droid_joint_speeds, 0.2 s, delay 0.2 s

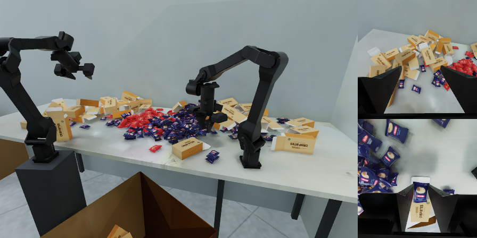R joints 46 81 53 -64 0 95, 150 -243 77, -3 -1 -100, -76 -65 3, 27. L joints 0 70 73 -45 0 -1, 350 399 271, 74 -1 -67, 0 -100 2, 86. Camera -599 -159 405, 94 4 -35, 5 -100 0

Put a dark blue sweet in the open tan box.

[-0.01, 0.09, -0.14, 0.25, 0.00, -0.01, 0.75, 0.00, 0.00, 0.00, 0.00, 0.00, 0.00, 0.00]
